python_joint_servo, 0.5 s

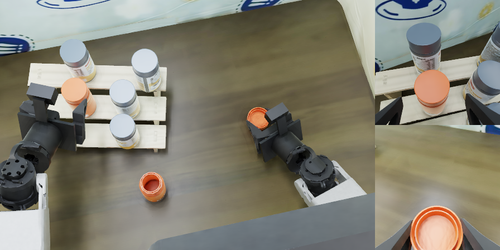R joints 24 -18 12 102 -9 -15 4, 446 -156 39, 81 30 -50, 35 -94 0, 51. L joints -19 22 1 -119 12 38 19, 500 239 220, 79 -35 -50, -40 -92 1, 69. Camera 160 68 1065, 28 -6 -96, -19 -98 0
right.servo_j([0.420, -0.313, 0.216, 1.785, -0.156, -0.255, 0.067])
right.gripper.move(0.051)
left.servo_j([-0.323, 0.379, 0.024, -2.074, 0.205, 0.661, 0.338])
left.gripper.move(0.069)

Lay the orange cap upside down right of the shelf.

right.servo_j([0.411, -0.307, 0.222, 1.742, -0.154, -0.220, 0.069])
right.gripper.move(0.072)
left.servo_j([-0.240, 0.356, -0.037, -1.945, 0.174, 0.612, 0.320])
left.gripper.move(0.067)
